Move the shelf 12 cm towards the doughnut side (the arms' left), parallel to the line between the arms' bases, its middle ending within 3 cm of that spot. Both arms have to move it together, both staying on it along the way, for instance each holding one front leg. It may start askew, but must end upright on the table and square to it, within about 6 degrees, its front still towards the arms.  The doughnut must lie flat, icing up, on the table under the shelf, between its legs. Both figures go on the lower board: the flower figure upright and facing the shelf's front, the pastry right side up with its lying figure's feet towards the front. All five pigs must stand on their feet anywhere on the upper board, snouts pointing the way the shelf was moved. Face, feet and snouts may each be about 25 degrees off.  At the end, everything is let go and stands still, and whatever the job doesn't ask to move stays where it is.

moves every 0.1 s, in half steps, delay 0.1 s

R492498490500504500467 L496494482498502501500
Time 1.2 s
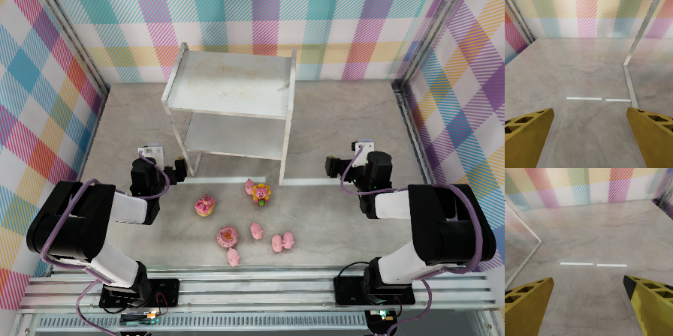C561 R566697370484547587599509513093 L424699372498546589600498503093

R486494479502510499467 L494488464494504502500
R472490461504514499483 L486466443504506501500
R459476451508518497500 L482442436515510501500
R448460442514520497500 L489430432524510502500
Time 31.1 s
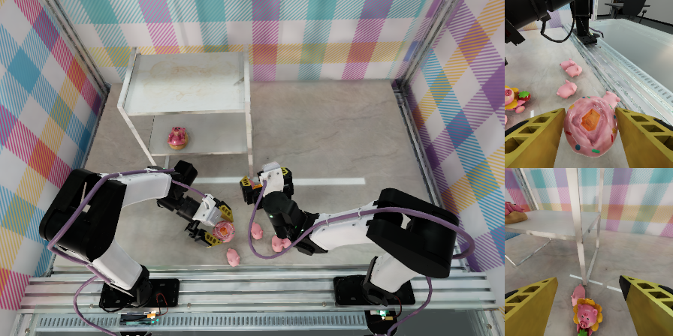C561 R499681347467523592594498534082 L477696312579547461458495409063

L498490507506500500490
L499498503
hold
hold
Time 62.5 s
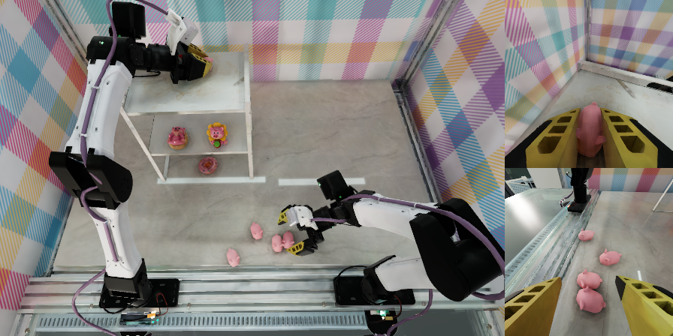C561 R515697307416547474471502596072 L469625396586540532538493408023

L511502507510508499500
L512498509509508497500
L512498509509508497500
L512498509509508497500
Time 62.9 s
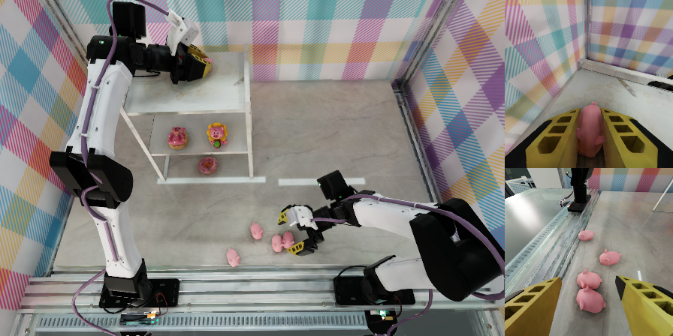C561 R515697307416547474471502596072 L469625396585541532538494408023

L511496507509506497500
L510494505509506497500
L508492504507506495500
L505496502505504496500
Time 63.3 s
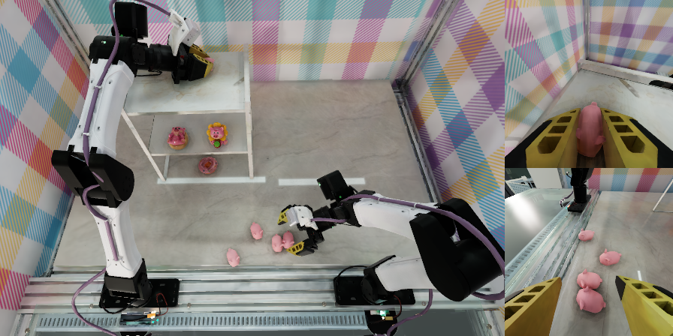C561 R515697307416547474471502596072 L470625397586540532536496407023

hold
hold
hold
L499504498
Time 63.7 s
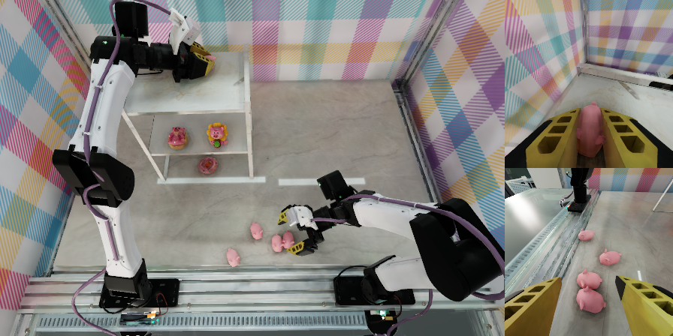C561 R515697307416547474471502596072 L471624398587538531535499406023

L499504496
L499502496
hold
L499496496
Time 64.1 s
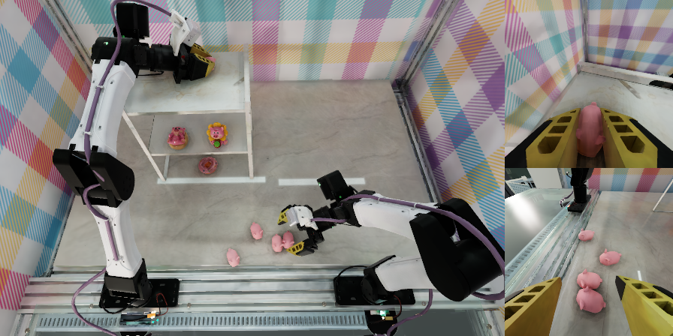C561 R515697307416547474471502596072 L471626398587539531535497406023

L499494496
L499494496
L499494496
L499494496
R501524510507500495500 L499494496500500500537
R505550520514500491500 L499492496500500500537
R503560520514500491500 L499492496500500500520
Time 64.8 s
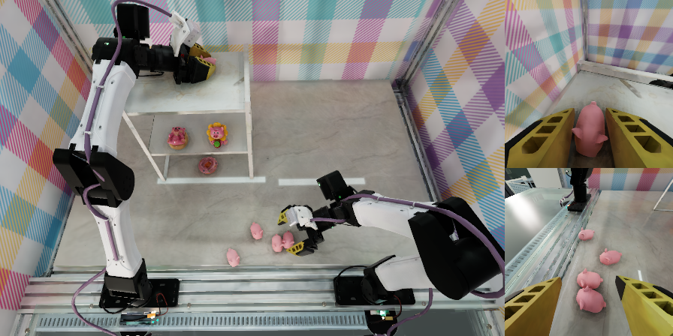C561 R515700307417549473471504596072 L471626398587539531535497406058

R501556515513500493500 L499490496
R501544502507500495500 L499492496
R502538493503500497500 L499492496
R502524493502500499494 L493476498506500494500
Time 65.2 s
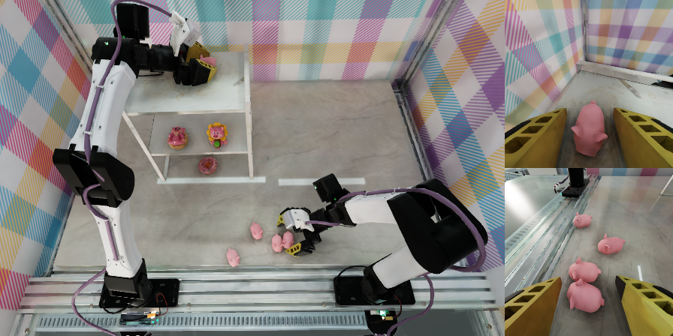C561 R515707308419552474471503596072 L471626398587539531535497406059

R502514495502500499494 L489460498512502485500
R501506497502500499488 L473446495514500480500
R503504497502500499488 L459438491515498476500
R503506497500500500488 L444446492512486481500
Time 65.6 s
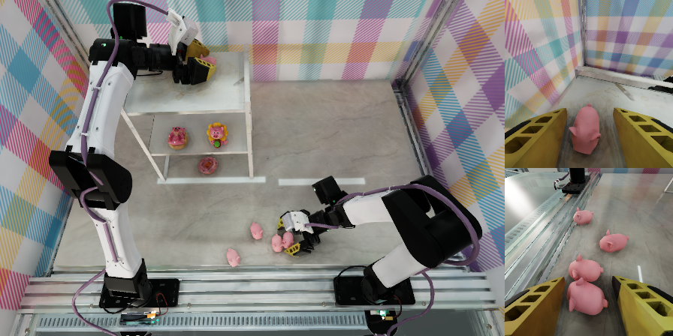C561 R515709308419552474471503596056 L469621396589532531534497406059

R503506497500500500488 L444458492511476488500
R503504497500500500488 L453476480504458499500
R503504497500500500488 L459486474498444507500
R501502497500500500488 L460500459492430513500
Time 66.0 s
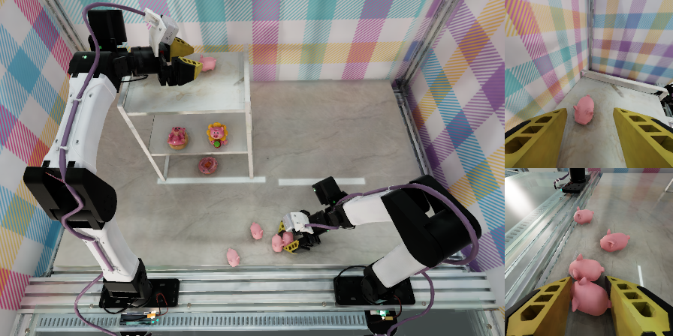C561 R515709308419553474471503596042 L463618391586529541544496410059

R502502499500500500488 L461506450489422517500
R500500500500500500488 L467518437483422519494
R500500500500500500488 L464526434482422521494
R506492487492500496494 L459542432476422521495
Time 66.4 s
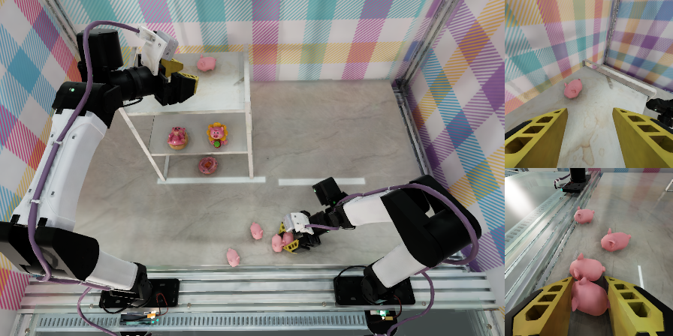C561 R515709307419553474471503596038 L460616375565539565571497430054

R512482475485500493494 L455560427468422524500
R517450475485500493494 L458570428464424523500
R521418480487498494504 L460574429464424523500
R511404507503500501500 L469582435470424517500
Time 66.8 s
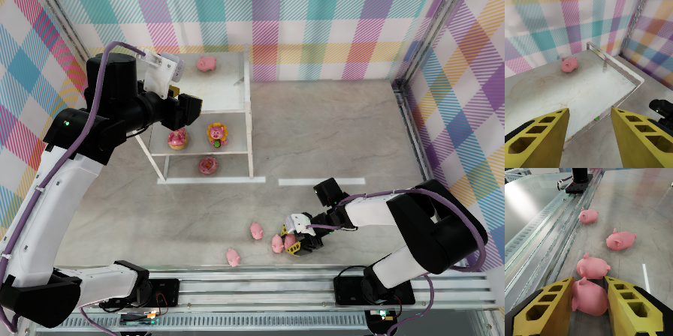C561 R516706305420553471471508595038 L461619361546551572586496449052

R504404528513500506500 L476586438476424510500
R504438518508500504500 L486598441487426505500
R505464507 L492602446496426499500
R503478497 L499612448499430498500
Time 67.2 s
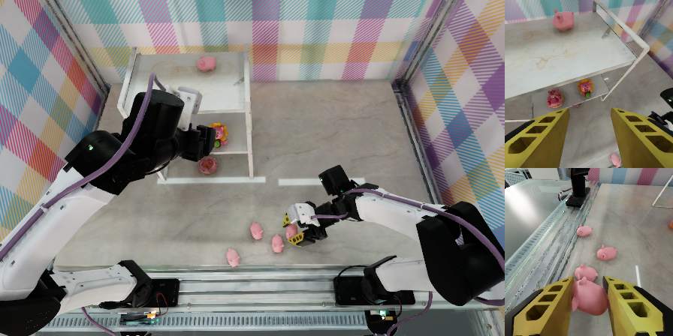C561 R517695308419553474471502596038 L466634344524565572596494473052

R502480499 L502612453503434497500
R499478504 L505610454508440497500
R500478506 L508614457510444499500
R498480507 L509616459511448502500
